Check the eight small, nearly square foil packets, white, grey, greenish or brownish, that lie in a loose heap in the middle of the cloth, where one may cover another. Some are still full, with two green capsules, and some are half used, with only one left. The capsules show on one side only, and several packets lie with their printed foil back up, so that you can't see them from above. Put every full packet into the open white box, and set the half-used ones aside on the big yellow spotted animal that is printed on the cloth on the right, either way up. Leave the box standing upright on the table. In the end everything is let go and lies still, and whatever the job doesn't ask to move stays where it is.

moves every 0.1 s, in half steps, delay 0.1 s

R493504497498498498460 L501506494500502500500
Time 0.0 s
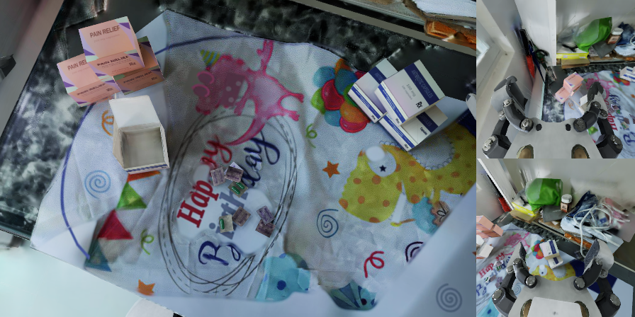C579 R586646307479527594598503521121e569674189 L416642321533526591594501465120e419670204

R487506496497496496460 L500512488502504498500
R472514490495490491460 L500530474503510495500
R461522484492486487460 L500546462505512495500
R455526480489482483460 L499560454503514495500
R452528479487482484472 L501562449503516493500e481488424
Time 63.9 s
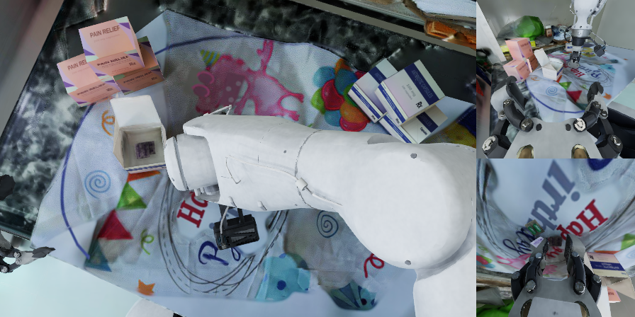C579 R486723283500600501403500476034e538605263 L421695272583495556556500417120e374639184

R498502500500498500467
R498500502500500500478
R500500502500500500478
R500500500500500500478
R498486500
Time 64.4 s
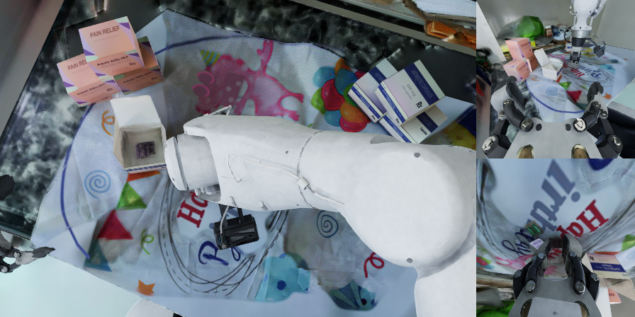C579 R486724283500600500403500475023e539606263 L421695272583495556556500417120e374639184

R498474500
R498462498495512505490
R497460496491524507490
R495462497489530510490
R491466493487532510490
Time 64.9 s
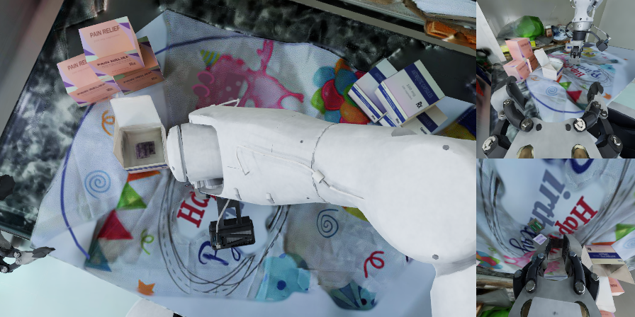C579 R485717282497600496401496486023e543603264 L421695272583495556556500417120e374639184

R493470493487534510490
R491470493487534510490
R493472491485534510490
R491472491486534512490e522482499
R493472491487536510490e520476499
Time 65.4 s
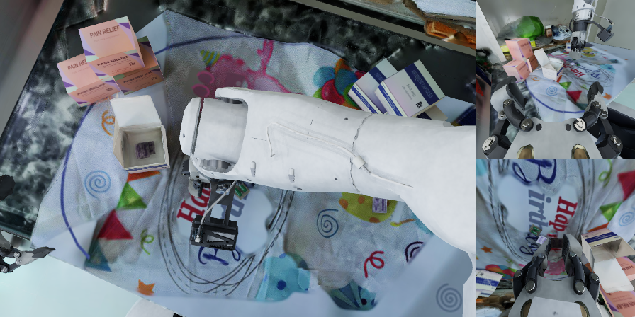C579 R483709281485598486402488518023e553603264 L421695272583495556556500417120e374639184

R500470498489534508490
R497470494487534510490
R493470495487534510490e526480496
R493470491485534510490e519474495
R497470496489532508490
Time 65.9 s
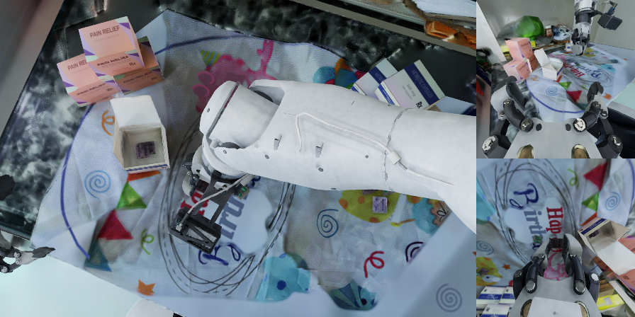C579 R481701279471594481414484549023e559599264 L421695272583495556556500417120e374639184

R499472496489534508490
R495470493487534510490
R495470493487534510490
R493470495487534510490
R493470495487534510490
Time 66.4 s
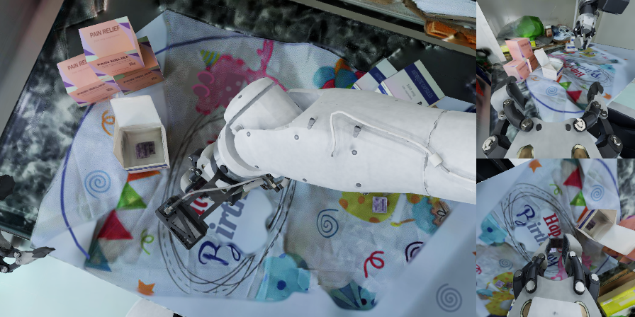C579 R480694278458589481435485575023e567596262 L421695272583495556556500417120e374639184

R495470495487534510490
R495470493487534510490
R495470493487534510490
R497476494489526508490
R499482496493518505490
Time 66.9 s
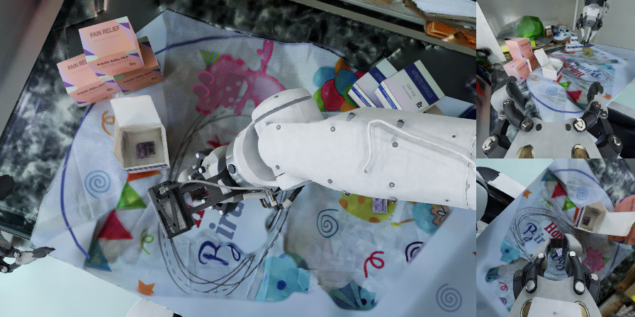C579 R479688277446583485460490591023e575595260 L421695272583495556556500417120e374639184

R498490498496510503490
R500496500
hold
hold
R491504509501502496490
R483508519502506490490
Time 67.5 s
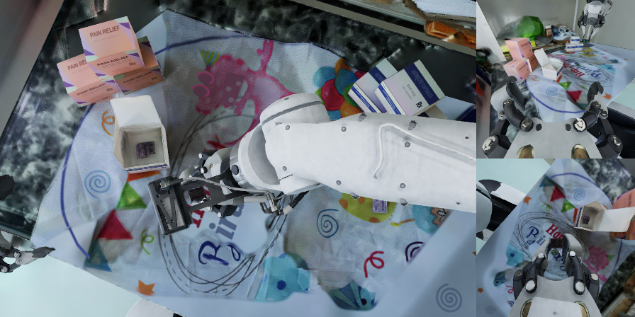C579 R478686277443582487468492594023e576594259 L421695272583495556556500417120e374639184

R467518535505508481490
R456524547508510473490
R465516534507508481490
R462516532508508483490
R460524542506512475490
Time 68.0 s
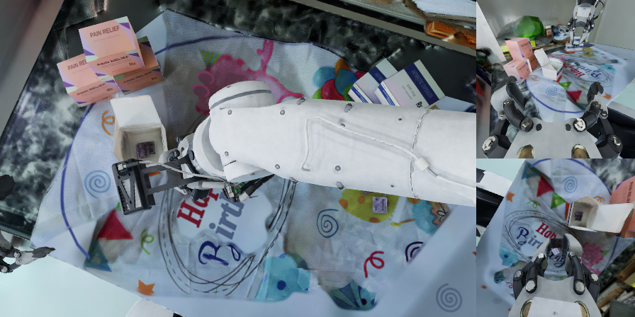C579 R471690285458590495474493596023e561594263 L421695272583495556556500417120e374639184

R462518532505508481490
R461516534507508481490e427528501
R458520547508512473490e411540497
R456512531504508483490
R456516531504508483490
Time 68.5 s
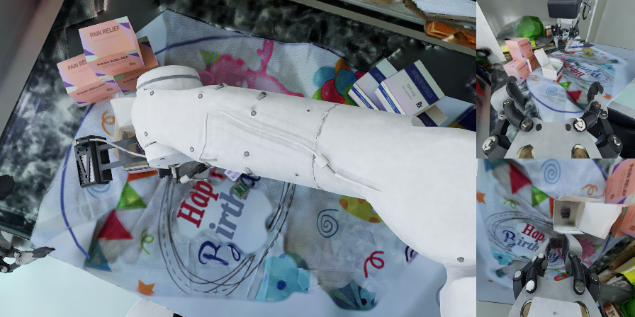C579 R462695295477597504481492598023e541599263 L421695272583495556556500417120e374639184

R460524544506512475490
R465518525506508485490
R479534511503504493490e465558485
R490554512501504494490e469574480
R488574498
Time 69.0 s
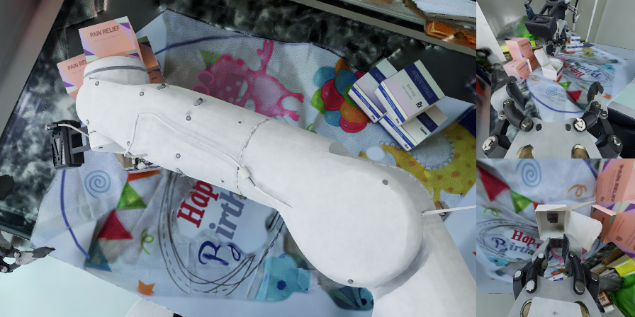C579 R455701303491599509485489598023e525610259 L421695272583495556556500417120e374639184

R491576493
R499548496
R499530496
R498526500e494534487
R497518496500500500514
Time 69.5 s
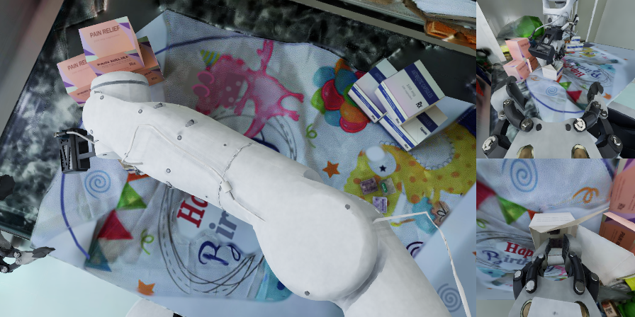C579 R455714303492599509486490599023e520621255 L421695272583495556556500417120e374639184

R495508491498500502508
R498500498500500500506
hold
hold
hold
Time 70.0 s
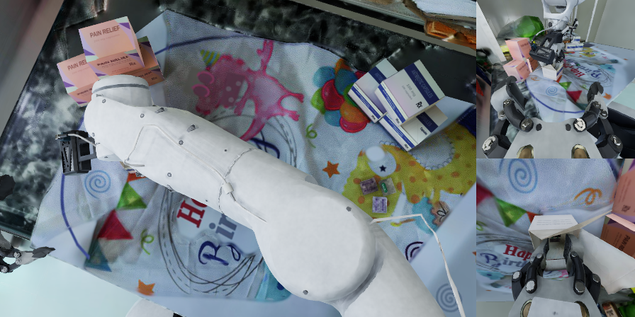C579 R454716303492599509486490599030e520623254 L421695272583495556556500417120e374639184

R500464498
R500430500
R499408506
R499406506
R499442504e522486513
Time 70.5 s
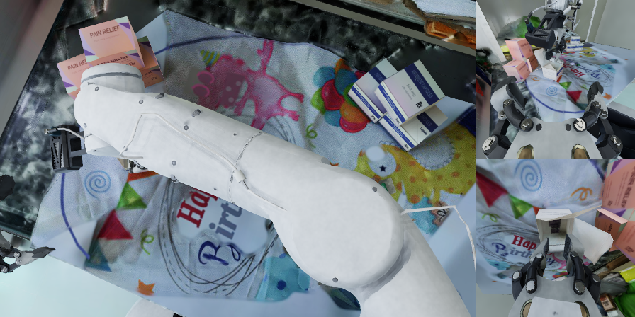C579 R454703302492599508486491599030e524617257 L421695272583495556556500417120e374639184

R501478506e513506504
R497502496
hold
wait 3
R529498490498488498506
R558496483497474496506
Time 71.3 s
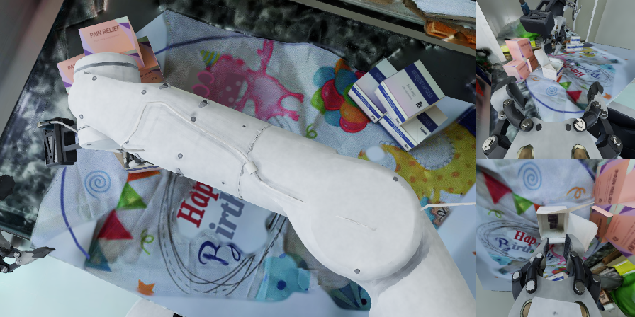C579 R455698302492599508484491598031e528615259 L421695272583495556556500417120e374639184

R556494494499480496500
R555498492499478496500
R564500484499472494500e569500512
R563502491501476494500e562504509
R551518486498476498500
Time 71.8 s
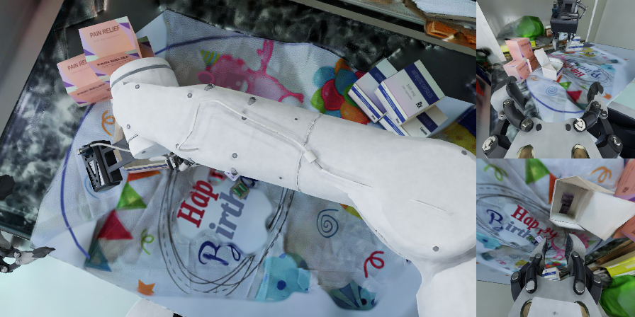C579 R469698298495600505463493593036e542613263 L421695272583495556556500417120e374639184

R554534482497472496500
R555538488497478494500
R553538486497476494500
R553538486497474496500
R549536487497478496500
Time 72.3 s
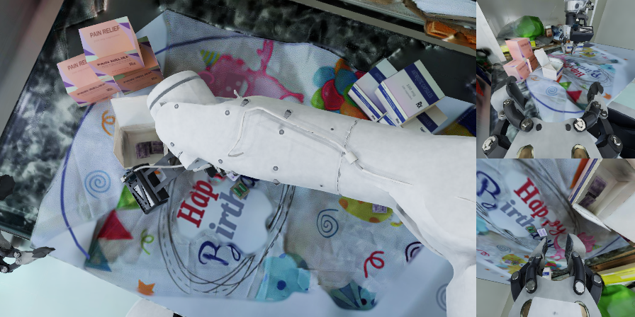C579 R481705294497600502442496581036e552615264 L421695272583495556556500417120e374639184

R531522489497488496500e510488502
R525518492499490496500e505478503
R526514498501488496500
R526514496500488498500
R522512497500492498500
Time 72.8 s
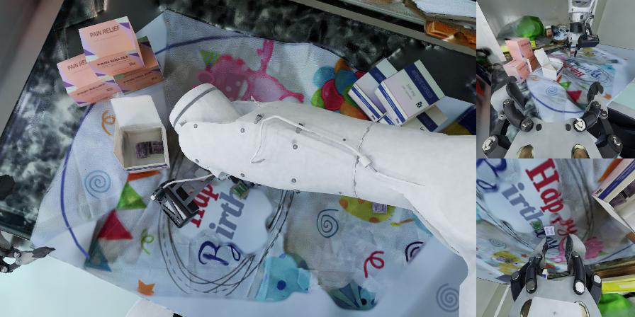C579 R488711292499600501432499573036e555614264 L421695272583495556556500417120e374639184

R518512495500494498500e496476503
R514510496500494498500e488468504
R519506503501492496500
R516506502502492498500
R514508498
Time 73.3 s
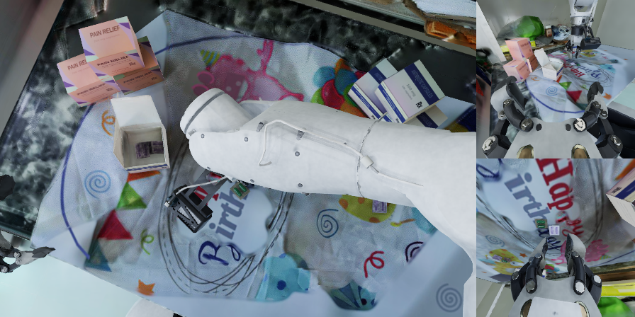C579 R491714291500600500427500569036e555611264 L421695272583495556556500417120e374639184

R510504499e492480501
R504502499e488478502
R503498504
hold
hold
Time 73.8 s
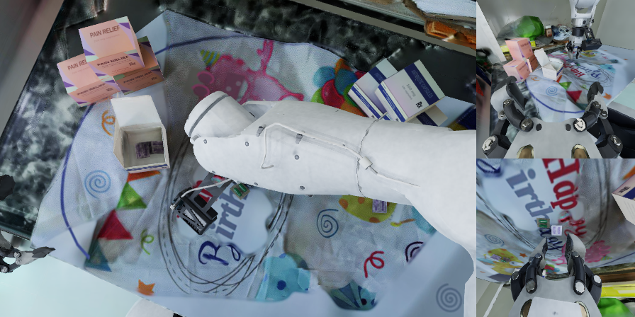C579 R493714290500600500427500568036e555609264 L421695272583495556556500417120e374639184

hold
R503516504
R503534504
R505544503
R502544500e474514500
R502530500e474498500
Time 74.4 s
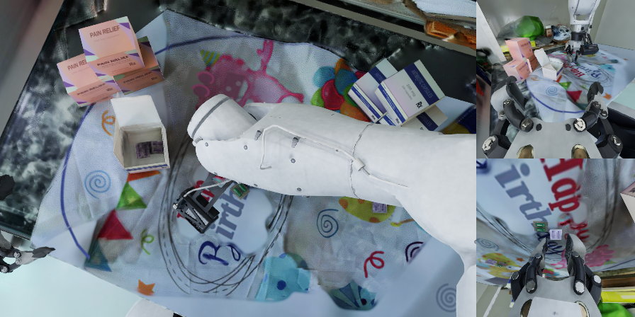C579 R493720291500600500427500568036e553612264 L421695272583495556556500417120e374639184

R504516501
R503504506502502498464
R502502502500502500464
R502502500500500500477
R502502502500500500479
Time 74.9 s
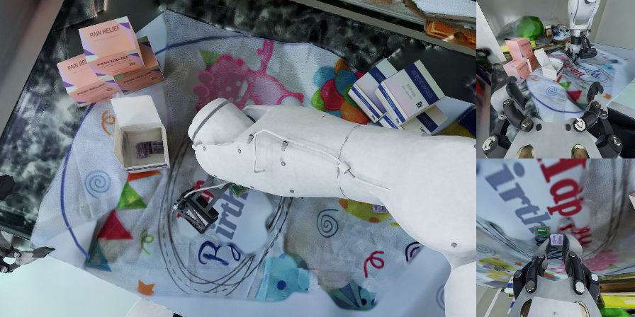C579 R493723291500600500427500568023e550612264 L421695272583495556556500417120e374639184

R502502502500500500479
R502502500500500500479
R502488500
R502472498
R493452493496508511490e517454504
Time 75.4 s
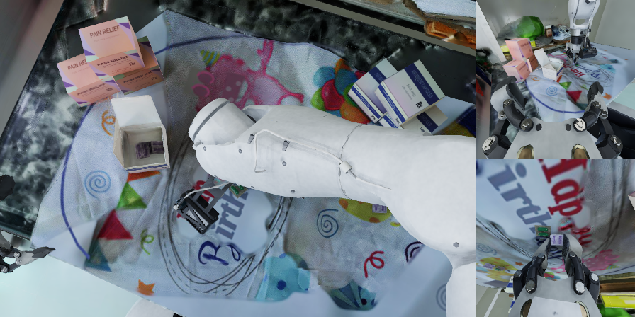C579 R493722291500600500427500568022e551610264 L421695272583495556556500417120e374639184

R486440488491516520490e533448501
R488436486489520522490
R483438480488520526490
R478438477488522528490
R479438479488522528490
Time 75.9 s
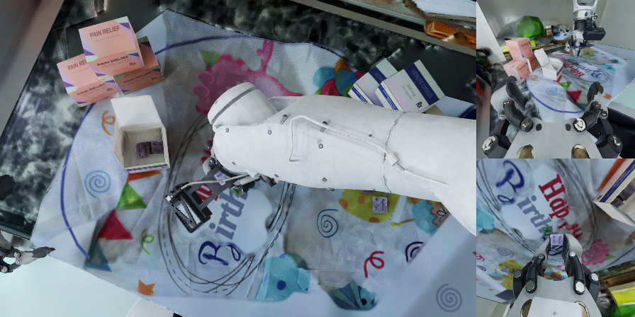C579 R489708286481598492439495579022e560601264 L421695272583495556556500417120e374639184

R478438477486522528490
R480440477486522530490
R480440477486522530490
R480438477486522528490
R483450482489518522490
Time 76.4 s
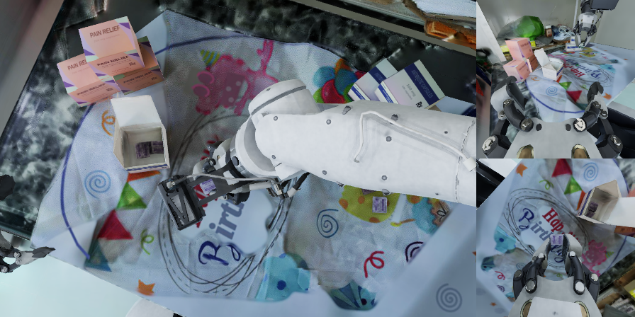C579 R484692281454588487458492590022e575598260 L421695272583495556556500417120e374639184

R488462486492514517490
R495480493495506509490e523510491
R500492498e512510496
hold
hold
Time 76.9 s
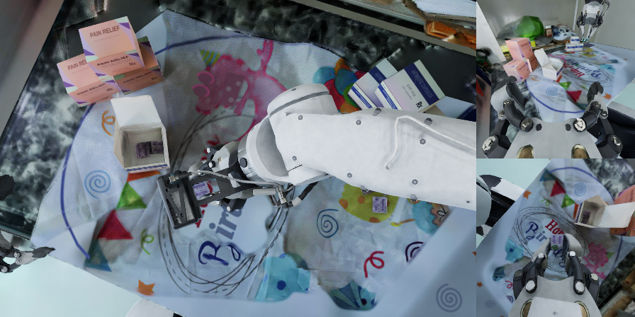C579 R482686278445582486466493594022e581598258 L421695272583495556556500417120e374639184

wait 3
R491506507503504495490
R480510517504506489490
R461516526503508481490
R449522540507512477490
R458514530506508483490
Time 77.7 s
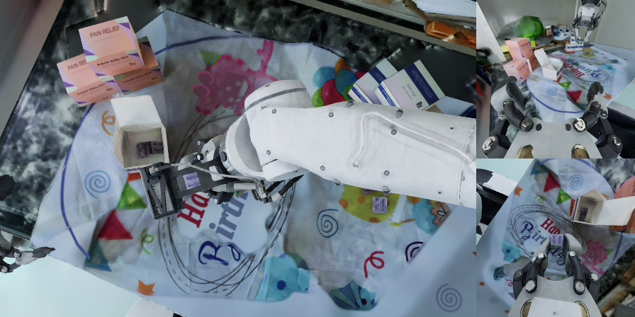C579 R478689283453588492471493595022e573598261 L421695272583495556556500417120e374639184

R460516528505508481490
R453522539506512475490
R454516529505508481490e425520509
R454514531508508483490e424526503
R451520538507512477490
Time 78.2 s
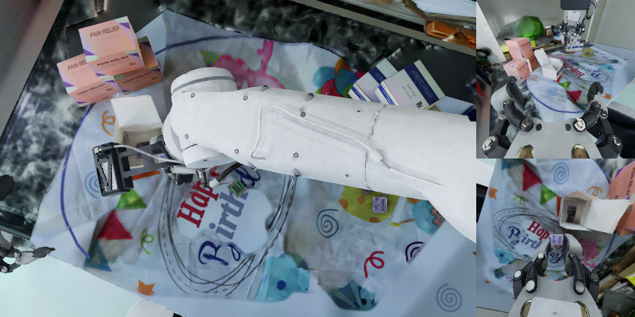C579 R467693292470595500478493597022e552600264 L421695272583495556556500417120e374639184

R453514527505508481490
R454518531506508483490
R453526539507512477490
R463518522504508485490e426548477
R475534508501504494490e459554482
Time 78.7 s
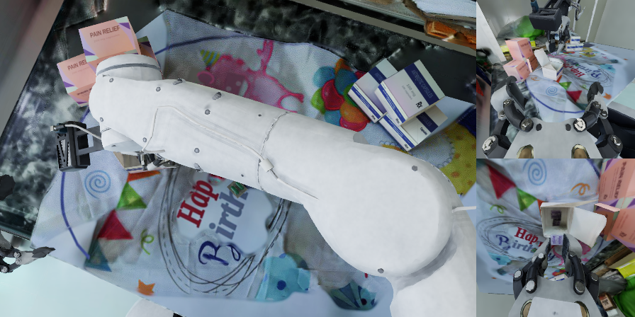C579 R457698301489599507485491598022e530608261 L421695272583495556556500417120e374639184

R487556508499504496490
R488572498
R493574495
R499558496
R499540496e489540483
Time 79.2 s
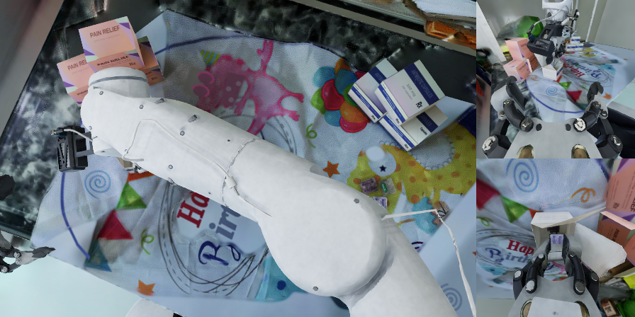C579 R454712303491599508486491599022e521620255 L421695272583495556556500417120e374639184

R498518498500500500514e499526490
R495508491498502502508
R498500498500500500506
hold
hold
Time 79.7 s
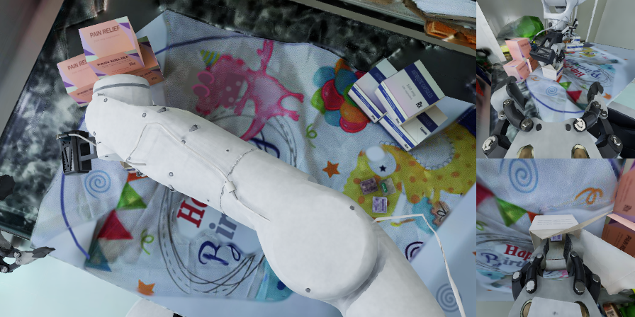C579 R454716303492599508486491599030e520624254 L421695272583495556556500417120e374639184

hold
R498466498
R500430498
R499408504
R499406504
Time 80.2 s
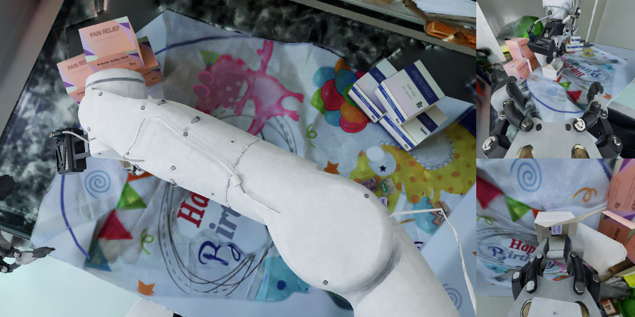C579 R454707302493599508486491599030e523620256 L421695272583495556556500417120e374639184

R497442505e522486513
R499478504e513506504
R497502494
hold
hold
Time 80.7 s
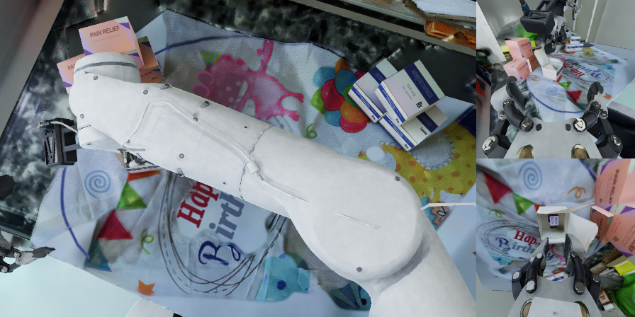C579 R454698303492599508486491599030e528616259 L421695272583495556556500417120e374639184

hold
R527496488498492500509
R555494476497484496509
R556494484499486496506
R556500480499484496500
R563504474497480496500
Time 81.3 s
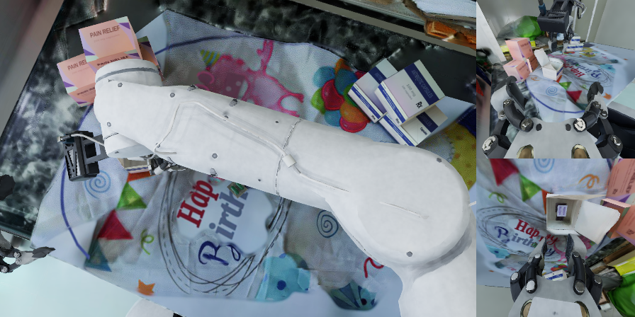C579 R463698298493600506477492597038e537615262 L421695272583495556556500417120e374639184

R564506478497482496500
R558518479499482496500e555508504
R557532477499480494500e551518501
R554536472495482495500
R555536474495484497500
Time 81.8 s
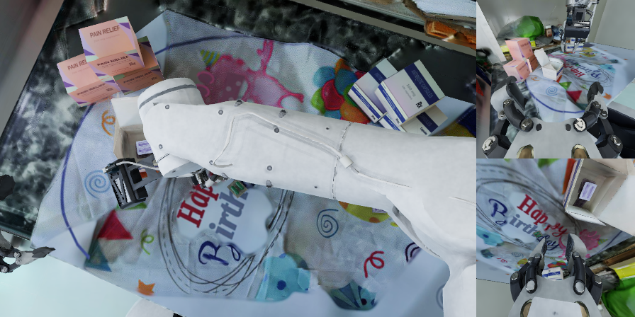C579 R477702292496600504460495592039e551615263 L421695272583495556556500417120e374639184

R555536476497484496500
R549534477497484496500
R532522483498488498500
R529518488498492498500
R527516488498492498500
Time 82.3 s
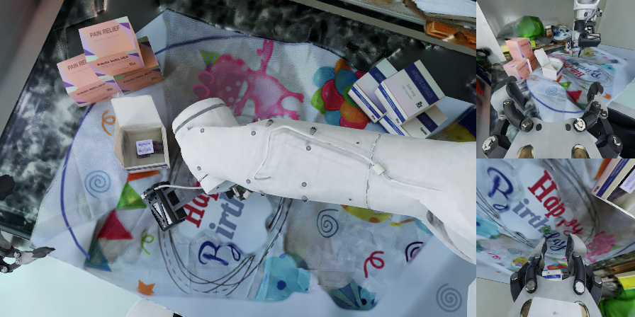C579 R488709287498600502449498586039e560617263 L421695272583495556556500417120e374639184

R525516488497492496500
R519512491500494498500
R515510494500496498500
R515510494498496498500
R513510494
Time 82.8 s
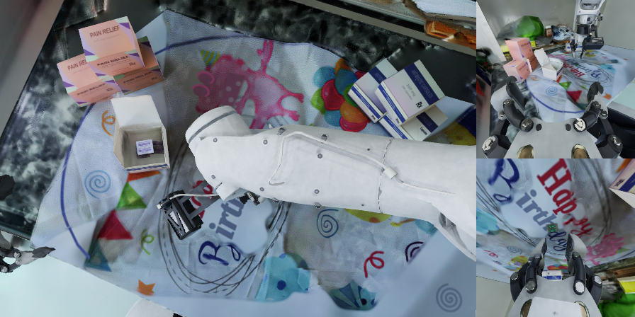C579 R492712285500600501444499583039e563618262 L421695272583495556556500417120e374639184

R513510494500496500500e502486502
R513508492e501482504
R510502501
R504500501
hold
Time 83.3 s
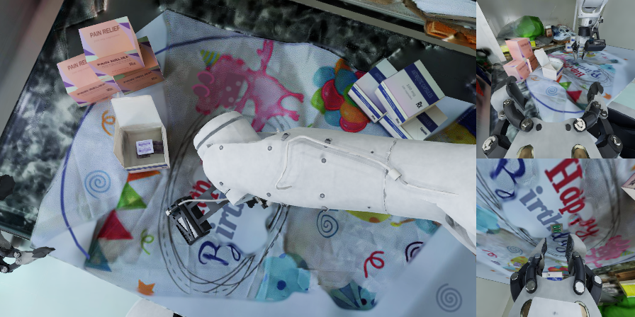C579 R495714284500600500442500582039e563616262 L421695272583495556556500417120e374639184

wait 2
R502512502500490498500
R502526502500480498500
R500542498500484500500
R499550496498492500500
R501538494e480506501
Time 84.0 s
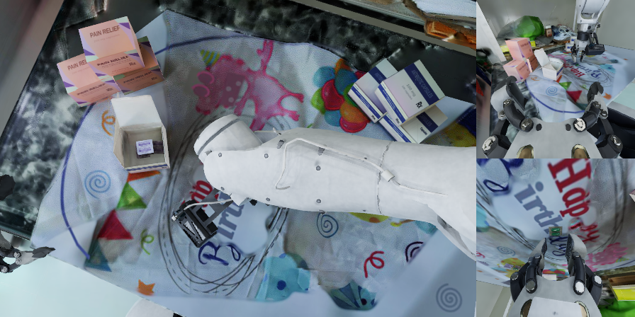C579 R495720284500600501435499576039e562618262 L421695272583495556556500417120e374639184

R499522496e481492505
R500506502502500498462
R501502504502500500461
R502502500500500500474
R502502500500500500476
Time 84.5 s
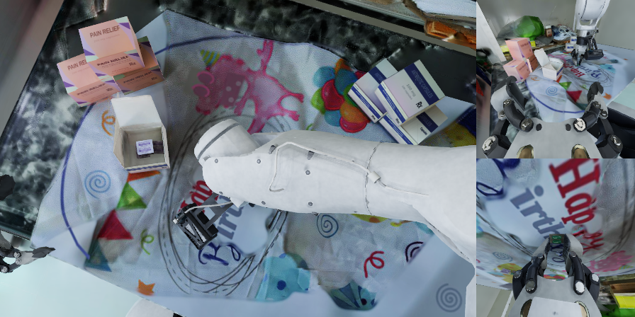C579 R495724284500600500434500575025e559619263 L421695272583495556556500417120e374639184

R502502500500500500476
R502502500500500498476
R502484500500502498490
R500468500
R491438505500516502490
R483420509500528502490
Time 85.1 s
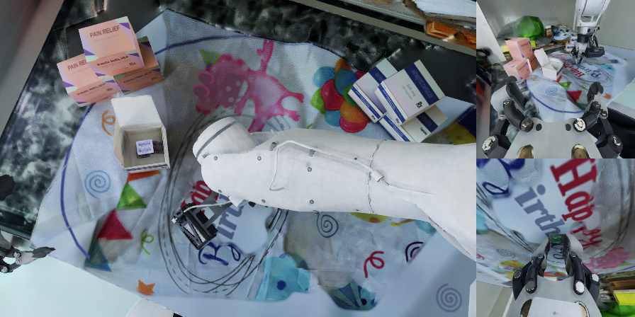C579 R495719284501600500436501577025e560616263 L421695272583495556556500417120e374639184

R481426511502526500490
R483442511502522500490
R488470504500512500490
R494488503
hold
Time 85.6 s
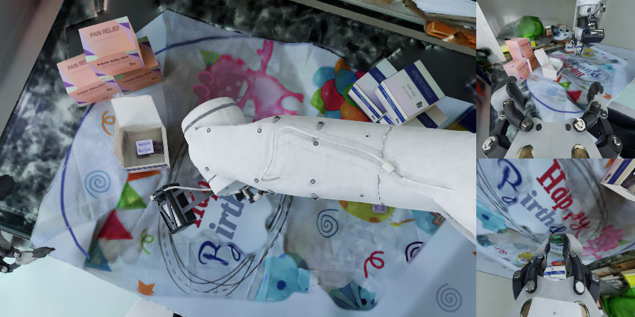C579 R492706286501600500451500587025e560609264 L421695272583495556556500417120e374639184

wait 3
R481492507502504502490
R466486513503510504490
R447478522503514504490
R439476527503516504490
R433474528505518505490
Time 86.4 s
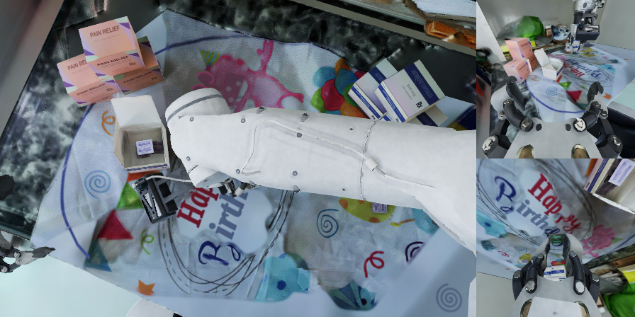C579 R485703289499600501458499591025e555609264 L421695272583495556556500417120e374639184

R460484518503512504490
R458488516503510504490e471516498
R447486524503514504490e459520496
R429484525503518506490
R456490515503512504490
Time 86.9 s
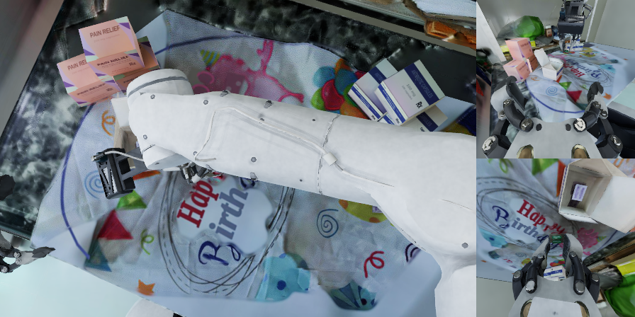C579 R472698296496600505470494595025e545611264 L421695272583495556556500417120e374639184

R456500515503512504490
R445508524503516504490
R431508524503516506490
R446530518503514504490
R460552514501512504490e443556470
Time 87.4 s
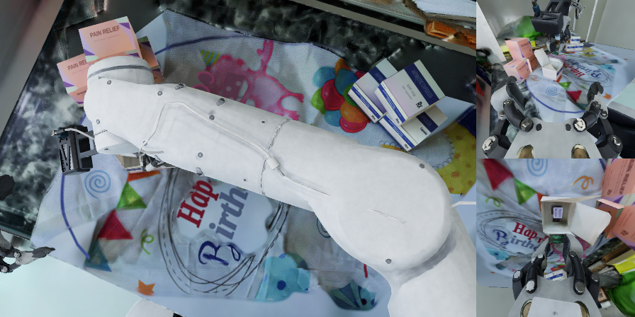C579 R458698302494599508483490598025e531615260 L421695272583495556556500417120e374639184

R481572507e459562470
R491578493
R499552492
R503536495
R500532500
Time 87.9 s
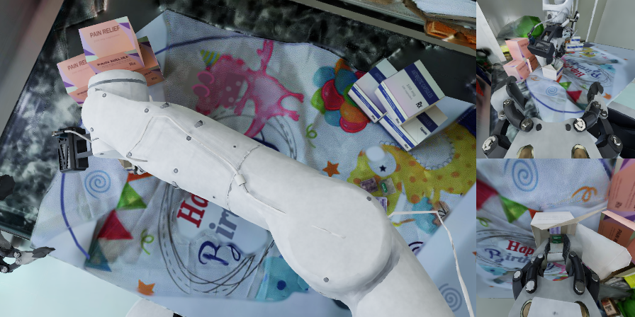C579 R455712303492599509487490599025e522625255 L421695272583495556556500417120e374639184

R502524498500498500514
R499510496500500500508
R502502500500500498506
hold
hold
